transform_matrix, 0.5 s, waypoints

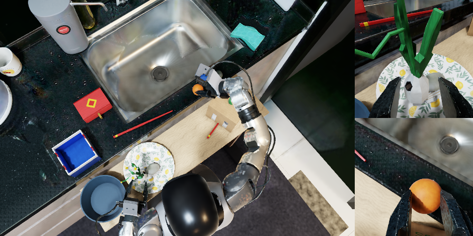R 392 -174 57, 48 55 -68, 75 -66 0, 30. L 143 141 -9, 87 -46 -14, -47 -88 -2, 43. Camera 4 45 1070, 29 -10 -95, -33 -95 0
right matrix: 0.449 0.752 0.483 0.392 0.515 -0.659 0.548 -0.174 0.730 0.003 -0.683 0.057; gripper: 0.030
left matrix: 0.117 -0.471 0.875 0.143 -0.084 -0.882 -0.463 0.141 0.990 -0.019 -0.143 -0.009; gripper: 0.043

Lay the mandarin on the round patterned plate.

right matrix: 0.377 0.838 0.395 0.309 0.568 -0.545 0.617 -0.080 0.732 -0.008 -0.681 0.050; gripper: 0.020
left matrix: -0.158 -0.490 0.858 0.112 -0.230 -0.826 -0.514 0.199 0.960 -0.278 0.018 0.052; gripper: 0.044
